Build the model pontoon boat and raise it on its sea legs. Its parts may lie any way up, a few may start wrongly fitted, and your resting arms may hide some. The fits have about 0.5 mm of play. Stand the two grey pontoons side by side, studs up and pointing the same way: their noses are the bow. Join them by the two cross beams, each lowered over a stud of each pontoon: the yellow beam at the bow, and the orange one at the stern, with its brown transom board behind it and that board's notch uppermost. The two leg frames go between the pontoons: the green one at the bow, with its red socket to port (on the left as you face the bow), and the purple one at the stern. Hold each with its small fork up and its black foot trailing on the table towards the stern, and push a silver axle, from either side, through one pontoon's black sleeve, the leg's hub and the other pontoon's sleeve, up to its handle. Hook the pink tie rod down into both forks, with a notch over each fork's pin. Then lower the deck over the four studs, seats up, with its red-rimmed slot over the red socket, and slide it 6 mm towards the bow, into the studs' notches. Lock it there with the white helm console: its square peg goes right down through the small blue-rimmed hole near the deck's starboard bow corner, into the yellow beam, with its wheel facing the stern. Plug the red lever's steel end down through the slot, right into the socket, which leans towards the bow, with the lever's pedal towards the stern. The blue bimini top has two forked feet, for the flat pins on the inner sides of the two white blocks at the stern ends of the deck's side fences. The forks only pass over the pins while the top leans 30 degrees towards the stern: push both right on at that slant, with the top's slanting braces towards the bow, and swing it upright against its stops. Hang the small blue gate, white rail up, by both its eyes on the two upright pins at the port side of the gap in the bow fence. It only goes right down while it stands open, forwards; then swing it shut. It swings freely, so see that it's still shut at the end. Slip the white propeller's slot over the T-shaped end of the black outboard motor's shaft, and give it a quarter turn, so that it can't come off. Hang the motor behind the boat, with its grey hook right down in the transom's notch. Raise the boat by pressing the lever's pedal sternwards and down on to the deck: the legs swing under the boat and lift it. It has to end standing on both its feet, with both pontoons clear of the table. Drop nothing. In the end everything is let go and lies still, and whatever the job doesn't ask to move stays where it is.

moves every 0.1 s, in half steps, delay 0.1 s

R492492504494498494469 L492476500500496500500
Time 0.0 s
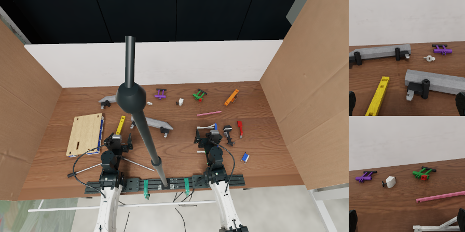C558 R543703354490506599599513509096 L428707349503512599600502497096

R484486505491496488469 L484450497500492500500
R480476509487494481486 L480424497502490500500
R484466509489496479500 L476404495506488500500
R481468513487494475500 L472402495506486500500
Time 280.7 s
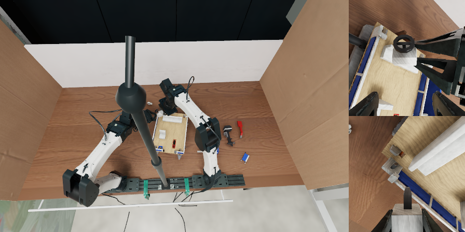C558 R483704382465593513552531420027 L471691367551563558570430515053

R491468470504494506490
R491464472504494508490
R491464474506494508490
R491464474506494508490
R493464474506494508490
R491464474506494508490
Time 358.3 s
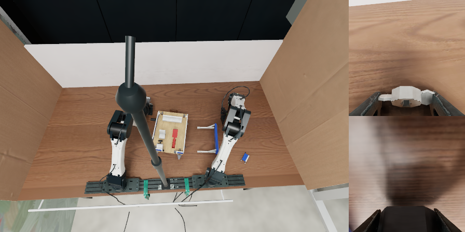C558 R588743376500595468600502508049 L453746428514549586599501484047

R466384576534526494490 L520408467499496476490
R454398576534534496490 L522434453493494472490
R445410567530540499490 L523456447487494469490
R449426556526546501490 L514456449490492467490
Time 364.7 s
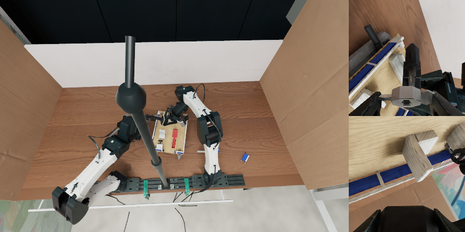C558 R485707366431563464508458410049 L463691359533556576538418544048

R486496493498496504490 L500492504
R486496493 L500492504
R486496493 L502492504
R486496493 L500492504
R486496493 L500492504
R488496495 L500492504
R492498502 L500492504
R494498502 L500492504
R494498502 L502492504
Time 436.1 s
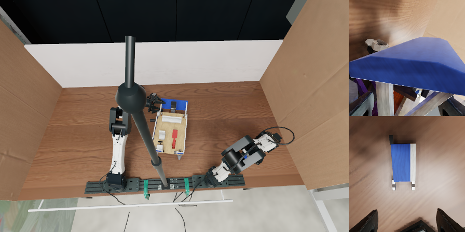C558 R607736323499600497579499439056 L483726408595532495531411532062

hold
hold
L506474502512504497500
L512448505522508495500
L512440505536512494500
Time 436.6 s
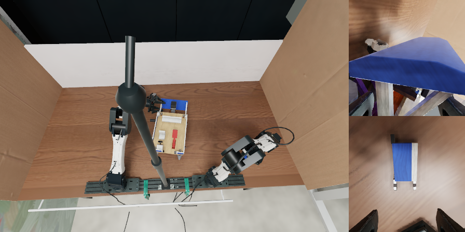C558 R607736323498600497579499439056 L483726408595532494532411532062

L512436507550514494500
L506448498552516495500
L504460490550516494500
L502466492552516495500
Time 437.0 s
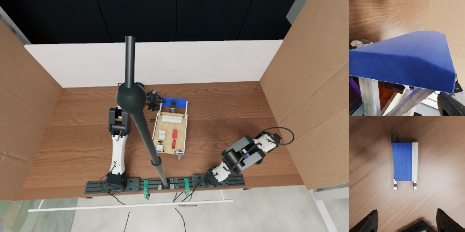C558 R607736323498600497579499439056 L484720407595532495532406513062

L500470494552516497500
L500470494552518497500
L500468490554518497500
L501464488558518495500
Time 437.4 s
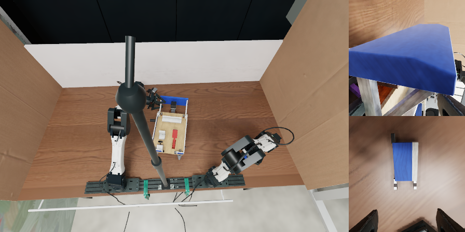C558 R607736323498600497579499439056 L484717405594533494532406487062

L499458484558518495500
L499460482558518495500
L499468480556518495500
L499474478554518495500
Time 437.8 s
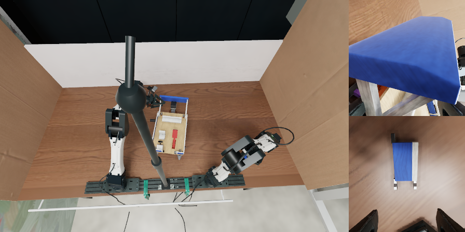C558 R607736322498600497579499439056 L484712402594533495529412463062

L497476478554520495500
L497480476554520495500
L497482474556518495500
L495484474554518493500
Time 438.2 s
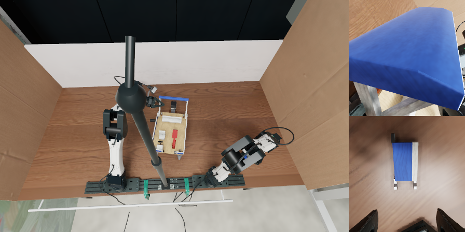C558 R607736322498600497579499439056 L483709398594534495524424440062

L493484474554518495500
L493488474554518495500
L493490474554518493500
L491494476552518493500
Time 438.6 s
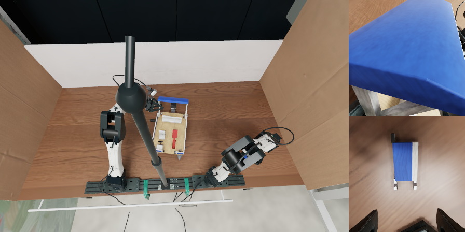C558 R607736322498600497579499439056 L482707393594534496518442421062

L491496478552518495500
L489500477552518493500
L489500477552516493500
L493500488538512494500
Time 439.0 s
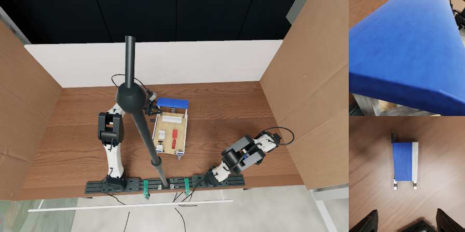C558 R607736322498600497579499439056 L482707388594534495509463408062

L495500488534512494500
L493502488532510494500
L493502488532510494500
L493500488532510494500
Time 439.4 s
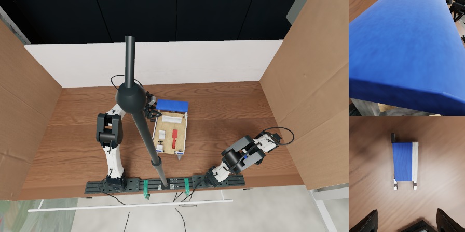C558 R607736322498600497579499439056 L481708385594534496503480402062

L492500490534512494500
L492502490534512494500
L492502494526508493500
L494500498514504495500
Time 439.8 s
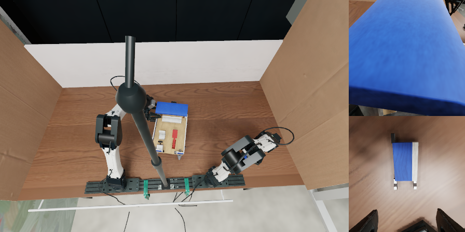C558 R607736322498600497579499439056 L481708382594534495496497400062

L494498502508502494500
L494496504504500494500
L494496504
L494496504
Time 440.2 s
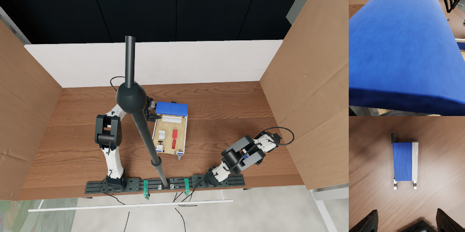C558 R607736323498600497579499439056 L481708382594534495495500400062

L494498504
L494498504
L496498504
L496498504
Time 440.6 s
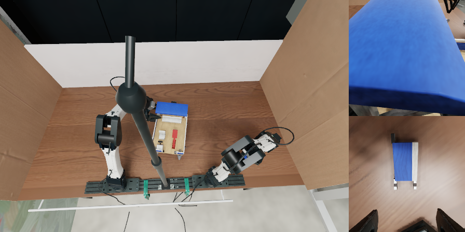C558 R607736323498600497579499439056 L481708382594534496495500400062

L496498504
L496498504
L496498504
L496498502
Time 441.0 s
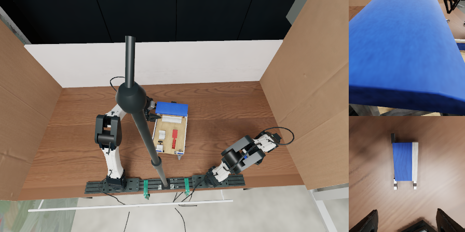C558 R607736323498600497579499439056 L481708382594533496495501400062

L496500502
L496500502
L496498502
L496498502
L496498502
L496498502
L496500502
L498500502
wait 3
R492528494506500496500 L493504512496500500500
R485556489514498493500 L487508519494500500500
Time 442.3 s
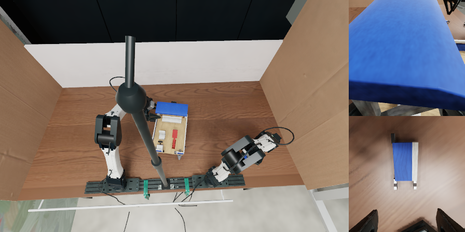C558 R607737323499600497579499439056 L480708382594533496495500400062

R485548487512498497500 L489506523
R486552491506498502500 L479510523
R498562500502498502500 L467514516
R494554498 L471514519
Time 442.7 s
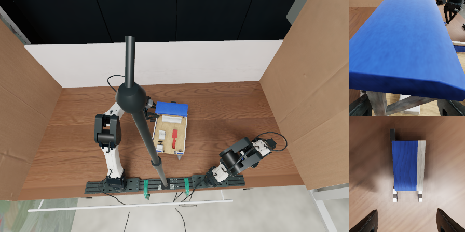C558 R606746322504600504580499439056 L477706383594532495496496400062

R492532498498500508500 L463516520506502502500
R506504506500502500500 L457518516504502506500
R510500508500502498460 L447516517508502504500
R510500506500500498460 L445518519510504504500
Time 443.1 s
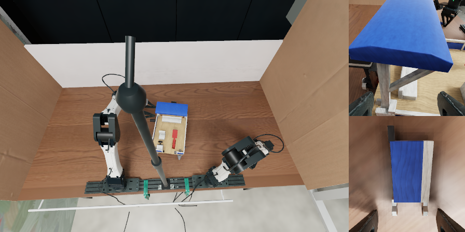C558 R604749321502600503580500439045 L471704383594532495497495400062

R512500507500502498466 L461522516510506504500
R512500507500502498472 L469524517512506505500
R512500507500502498472 L473524511508506504500
R512500507500500498472 L473522511504504504500
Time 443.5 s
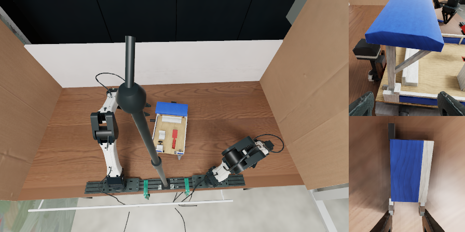C558 R604749321502600503579500439029 L464703384595532496497497400062

R512500507 L473524513502504504500
R512500507 L477524511502504506500
R512500507 L488522509504504504500
R512500507 L496516506
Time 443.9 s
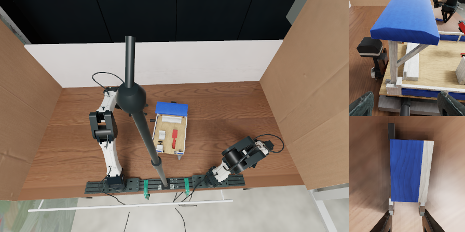C558 R604749321502600503579500439029 L461703385595532496496500400062

R508500504 L500510502502502500500
R504500502 L500510502
L500512502
L500512502
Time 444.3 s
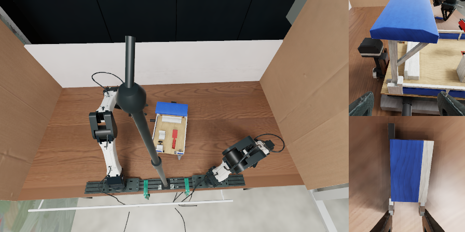C558 R605749322502600503579500439029 L460703385594533496496502400062

L500510502
L500512502
L500512502
L500510502
L500512502
L500510502
L500512502
L500512502
L500512502
L500512502
L500512502
L500510502
L500510502
L500510502
L500510502
L500510502
L500510502
L500510502
L500508502
L500504502
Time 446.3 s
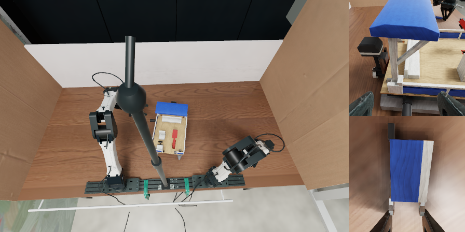C558 R605749322502600503579500439029 L460704385595532496495501400062

hold
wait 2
R504500504500504500515
R506500510500506502515
R507500514500508502513
